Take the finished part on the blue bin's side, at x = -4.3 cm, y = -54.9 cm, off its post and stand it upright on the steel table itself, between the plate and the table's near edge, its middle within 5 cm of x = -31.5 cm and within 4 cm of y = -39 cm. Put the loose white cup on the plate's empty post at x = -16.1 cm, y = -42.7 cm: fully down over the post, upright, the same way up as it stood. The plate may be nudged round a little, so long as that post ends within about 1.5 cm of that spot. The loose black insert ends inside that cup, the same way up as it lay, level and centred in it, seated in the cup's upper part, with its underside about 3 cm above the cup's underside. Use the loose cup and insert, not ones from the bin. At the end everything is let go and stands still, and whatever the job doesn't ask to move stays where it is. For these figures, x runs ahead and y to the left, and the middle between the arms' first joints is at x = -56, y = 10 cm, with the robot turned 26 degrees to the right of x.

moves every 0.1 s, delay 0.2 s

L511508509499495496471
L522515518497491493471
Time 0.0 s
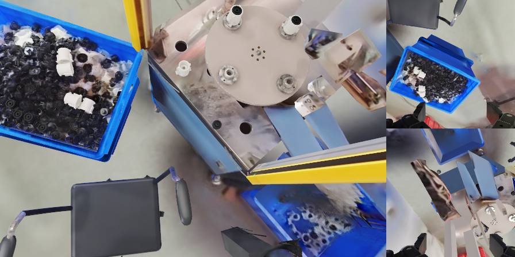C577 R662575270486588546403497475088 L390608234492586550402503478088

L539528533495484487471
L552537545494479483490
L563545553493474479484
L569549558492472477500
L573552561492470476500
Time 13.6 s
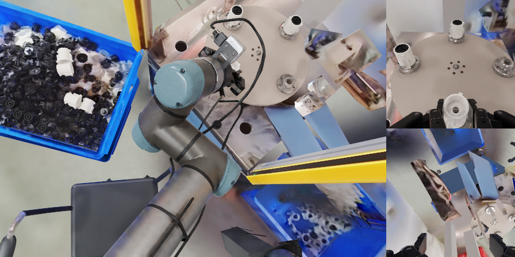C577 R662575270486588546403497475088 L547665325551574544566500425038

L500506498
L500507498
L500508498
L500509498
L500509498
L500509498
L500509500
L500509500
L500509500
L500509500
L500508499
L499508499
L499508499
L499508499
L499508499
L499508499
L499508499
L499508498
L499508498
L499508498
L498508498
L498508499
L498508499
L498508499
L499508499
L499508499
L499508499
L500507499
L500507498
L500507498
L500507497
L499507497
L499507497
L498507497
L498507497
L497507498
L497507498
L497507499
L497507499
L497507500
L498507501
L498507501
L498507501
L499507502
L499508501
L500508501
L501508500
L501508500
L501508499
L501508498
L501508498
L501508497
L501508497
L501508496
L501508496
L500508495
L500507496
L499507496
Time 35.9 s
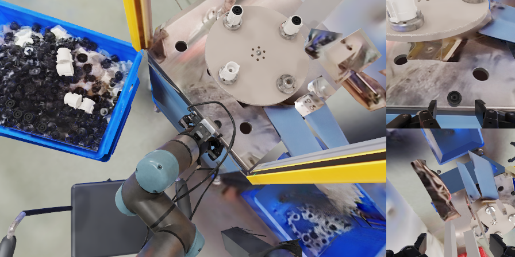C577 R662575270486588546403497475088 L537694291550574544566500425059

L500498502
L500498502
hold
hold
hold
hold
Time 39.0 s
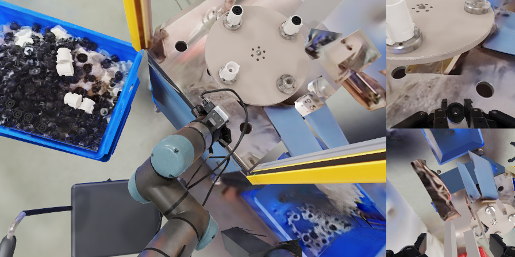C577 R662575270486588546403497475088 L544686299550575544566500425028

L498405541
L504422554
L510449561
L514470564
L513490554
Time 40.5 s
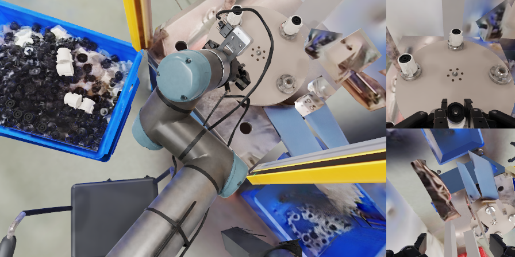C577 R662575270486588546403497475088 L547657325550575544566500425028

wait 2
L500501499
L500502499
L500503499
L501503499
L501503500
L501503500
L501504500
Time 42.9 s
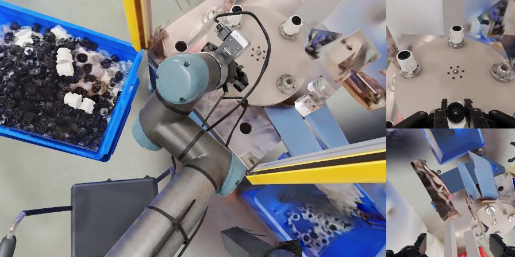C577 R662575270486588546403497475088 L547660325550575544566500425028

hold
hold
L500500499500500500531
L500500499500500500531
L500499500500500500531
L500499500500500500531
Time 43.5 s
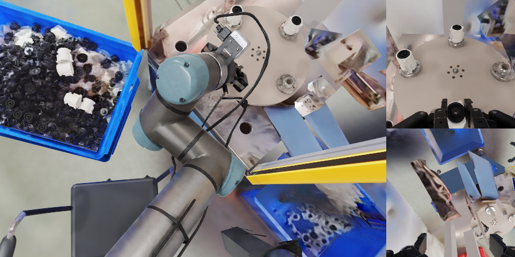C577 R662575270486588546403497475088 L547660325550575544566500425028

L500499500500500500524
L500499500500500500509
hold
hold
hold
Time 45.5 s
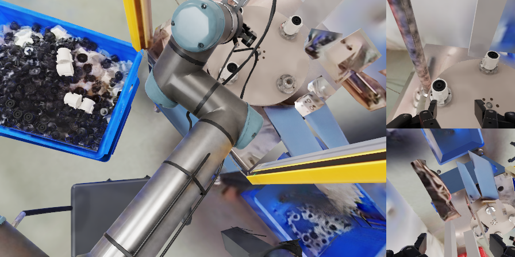C577 R662575270486588546403497475088 L547652354542574552578500437058

L498505514
L498505507
L498505504
L499504502
L499504501
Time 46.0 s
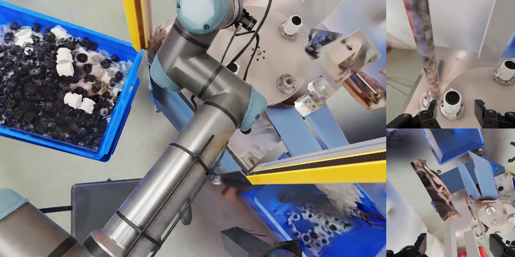C577 R662575270486588546403497475088 L547652360540574554580500440058

L499503501
L499502500
hold
hold
hold
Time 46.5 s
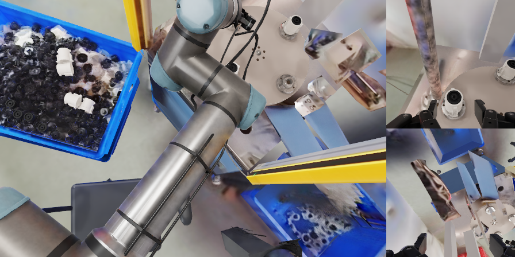C577 R662575270486588546403497475088 L547653360540575554581500441058

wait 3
L501498500
L501497500
L501498500
L504507504
L507517509
L510526513
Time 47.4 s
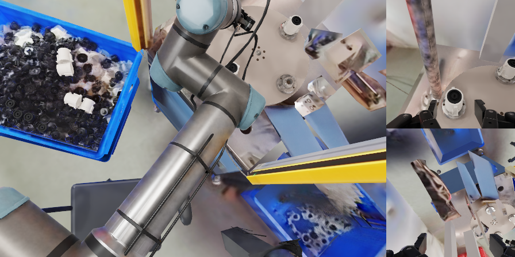C577 R662575270486588546403497475088 L546654360540575554581500441058

L512535515
L512534516
L512532516
L511527514
L509522512
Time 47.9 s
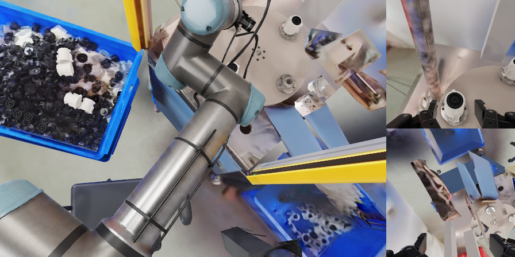C577 R662575270486588546403497475088 L550661364540574554581500441058

L506517508
L504512505
L502509503500501501460
L501507502500501501460
L501506501500501501460
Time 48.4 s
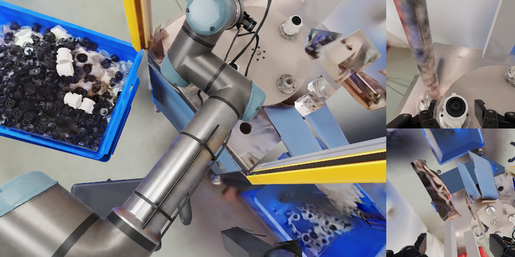C577 R662575270486588546403497475088 L552665367540574554581500441058

L500505500
L500504500500500500460
L500504500500500500463
L500504500500500500463
L500504500499500500463
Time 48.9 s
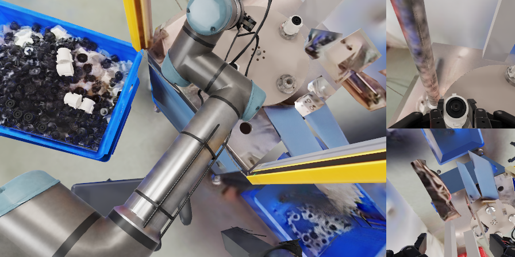C577 R662575270486588546403497475088 L552665367540574554580500440037

L499504500
L499504499
L499498499
L499493499
L499484499
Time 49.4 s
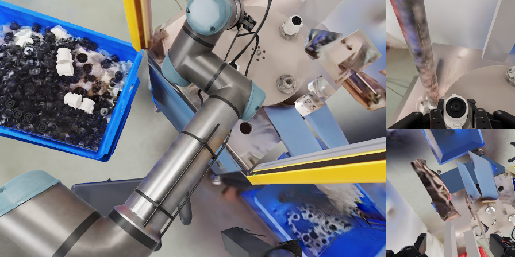C577 R662575270486588546403497475088 L552665368540574554580500440037

L500476500
L500465486500502500490
L501458471501504500490
L502457446501507500490
L504461425501510500490
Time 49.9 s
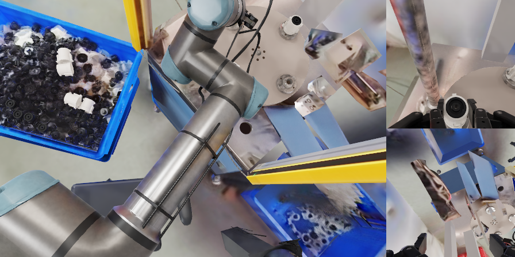C577 R662575270486588546403497475088 L552661367540575553580500440037

L504471409500511499490
L504480399500511499490
L503489393500510499490
L503495390500510500490
L502500389500509500490
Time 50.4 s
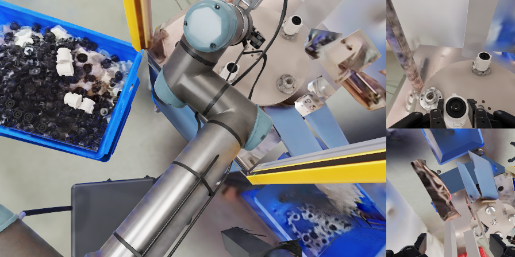C577 R662575270486588546403497475088 L553652345545575549574500432037

L502504389501509500490
L502517395501509500490
L502529400501508499490
L502551418500506499490
L502569434500503499490
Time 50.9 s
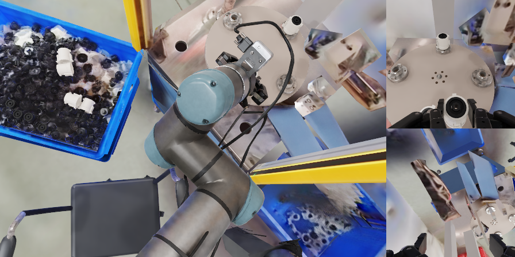C577 R662575270486588546403497475088 L554654310550575544566501425037

L502581452
L502588466
L501586477
L500582485
L500570491
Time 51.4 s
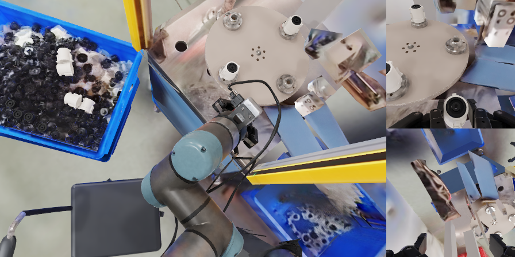C577 R662575270486588546403497475088 L555673294552574543564500423037

L499559494
L499541497
L499526498
L499514498
L500507499
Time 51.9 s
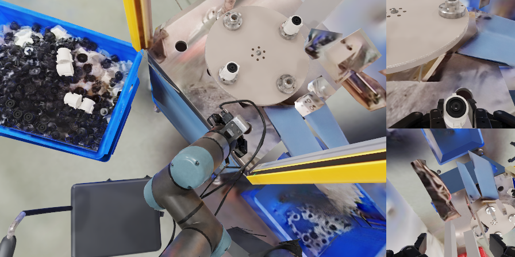C577 R662575270486588546403497475088 L555693291552574543564500423037

L500503499
hold
hold
hold
hold
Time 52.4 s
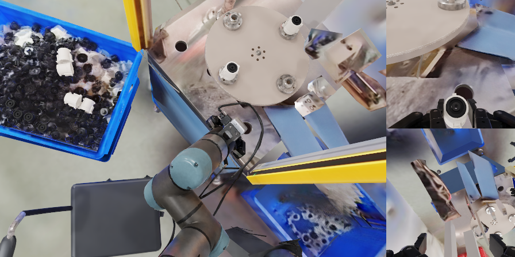C577 R662575270486588546403497475088 L555696291552574543564500423037

hold
L500502500
L500505500
L500509500
L500512500
L500511500
L500508500
L500505500
L500503500
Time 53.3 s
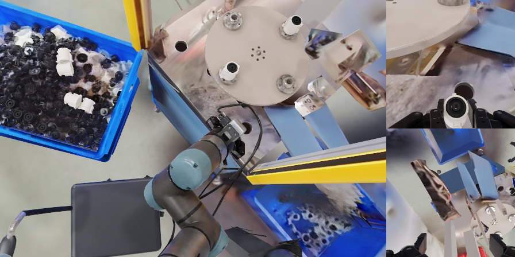C577 R662575270486588546403497475088 L555698291552574543564500423037

hold
hold
hold
hold
L500499500500501500522
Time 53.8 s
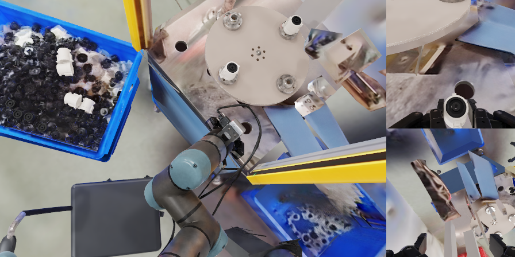C577 R662575270486588546403497475088 L555699291552574543564500423037

L500499500500501500522
L500499500500501500522
L499499500500500500522
L494492497500500500518
L490485493
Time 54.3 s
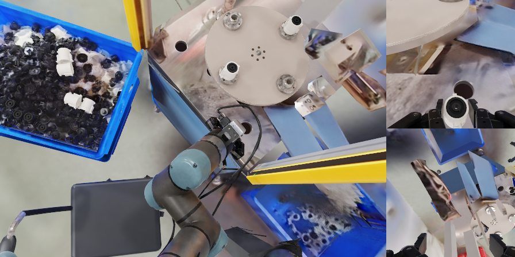C577 R662575270486588546403497475088 L555699291552574542563500422048

L482474486
L476465481
L469455475
L464447470
L466451471
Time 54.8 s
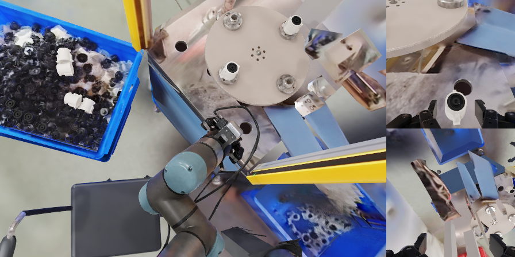C577 R662575270486588546403497475088 L551693287552574542563500422059

L469456474
L478469481
L486481488
L493489493
L497495496
